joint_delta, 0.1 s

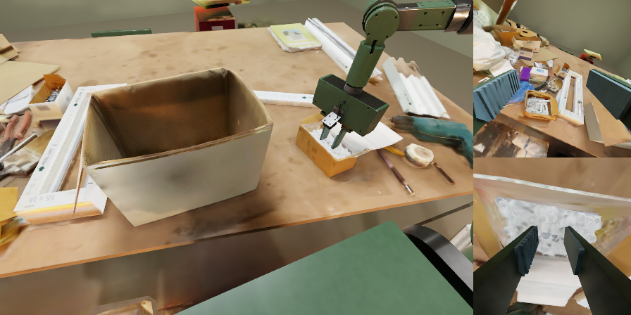R joints 31 39 -29 -106 107 81 -54, 453 -422 69, 0 0 -100, 98 22 0, 34. L joints -20 35 -66 -138 -87 123 -87, 419 472 391, 93 -1 -36, 11 -94 31, 86. Torso joints 522. Base. Head -21 49. Camera 135 -21 493, 61 -25 -75, -36 -93 1

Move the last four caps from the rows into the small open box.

R529500514512528537491501 E500499
